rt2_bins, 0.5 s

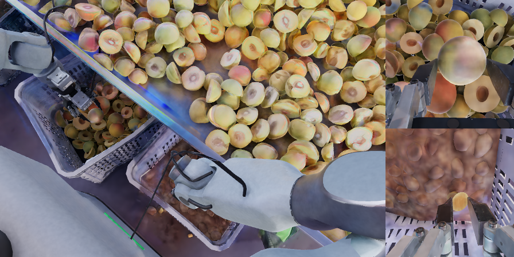R 246 -52 244, 0 21 -98, -100 0 0, 18. L 248 332 205, 1 -35 -94, -100 1 -1, 53. Camera 169 -163 1160, 24 20 -95, 63 -78 -1

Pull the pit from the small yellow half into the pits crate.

0 129 128 104 128 128 128 220 129 129 104 128 128 128 128
